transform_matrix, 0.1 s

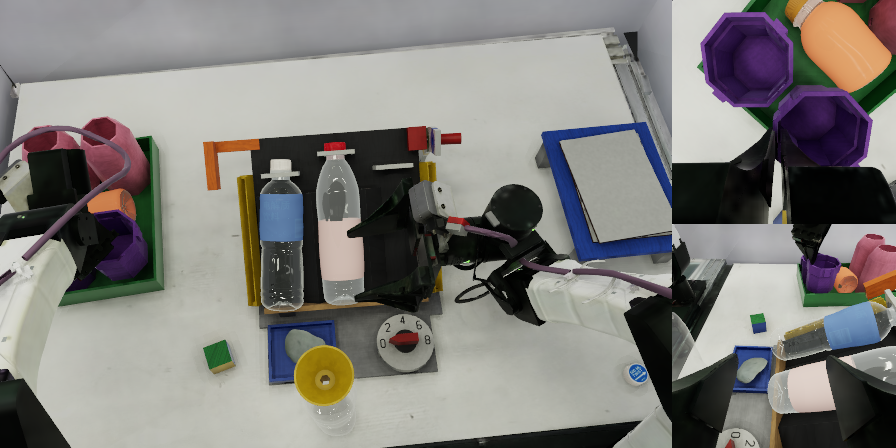R 290 -4 176, 0 100 2, 100 1 0, 86. L 369 380 112, 38 43 -82, 75 -67 0, 6. Camera 5 46 888, 43 -3 -90, -10 -99 -2
right matrix: 0.003 1.000 -0.005 0.290 -0.016 0.005 1.000 -0.004 1.000 -0.003 0.016 0.176; gripper: 0.086
left matrix: 0.548 0.746 0.379 0.369 0.609 -0.666 0.430 0.380 0.574 -0.005 -0.819 0.112; gripper: 0.006

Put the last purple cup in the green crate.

right gripper: 0.087
left matrix: 0.550 0.740 0.388 0.371 0.613 -0.673 0.414 0.377 0.567 0.010 -0.824 0.102; gripper: 0.000
